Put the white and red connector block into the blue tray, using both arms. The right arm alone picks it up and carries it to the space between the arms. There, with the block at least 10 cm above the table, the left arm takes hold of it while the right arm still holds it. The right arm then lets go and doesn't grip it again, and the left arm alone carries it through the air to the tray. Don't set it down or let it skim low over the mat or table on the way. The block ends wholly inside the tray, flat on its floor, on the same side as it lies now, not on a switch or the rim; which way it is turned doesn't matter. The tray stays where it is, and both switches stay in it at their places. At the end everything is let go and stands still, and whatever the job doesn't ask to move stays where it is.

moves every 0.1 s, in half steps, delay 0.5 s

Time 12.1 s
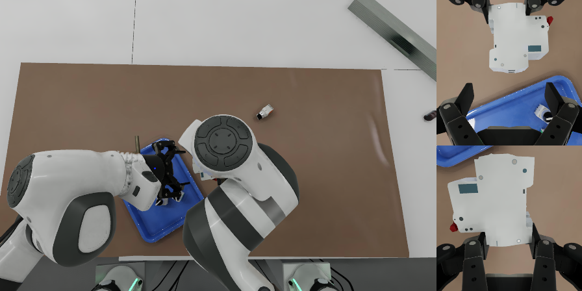C581 R504643259500600500485500599046e582564169 L481641255552585508516500401088e404556142

hold
L504502499
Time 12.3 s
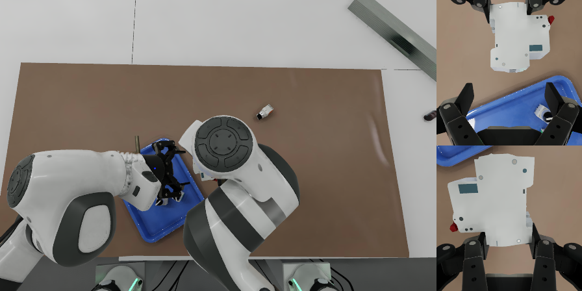C581 R504643259500600500485500599046e582564169 L481641255552585508516500401088e404556142

L511502501
L525506500
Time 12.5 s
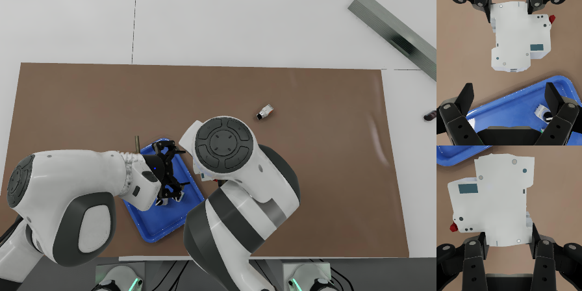C581 R504643259500600500485500599046e582564169 L481641255552585508516500401088e404556142

L542510501
L555512501
L562516503
L559516506
L554512509
L542510513
